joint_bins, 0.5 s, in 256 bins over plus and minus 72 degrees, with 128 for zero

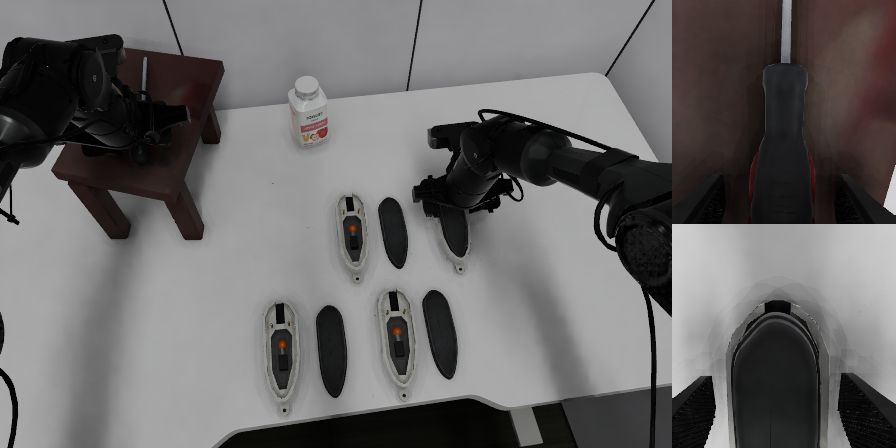R joints 15 124 -82 -6 41 20, 440 -201 31, 23 0 -97, -2 -100 0, 63. L joints -11 113 -101 7 56 -17, 495 240 184, 43 0 -90, 7 -100 3, 57. Camera 29 29 693, 52 -6 -86, -11 -99 0

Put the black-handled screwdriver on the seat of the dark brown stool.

128 129 124 128 131 127 162 128 128 128 128 128 128 147
